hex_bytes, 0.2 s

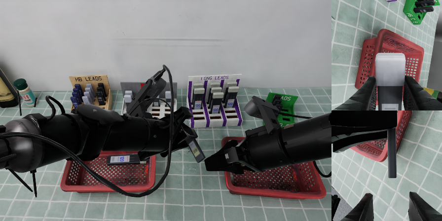R 90 372 214, -70 70 17, 70 60 39, 29. L 38 382 280, 70 61 37, 60 -79 14, 21. Camera 553, -1 73 68, 100 2 0

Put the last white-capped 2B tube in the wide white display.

8737DD8CA81A8157F5B1C800800800800800800F87
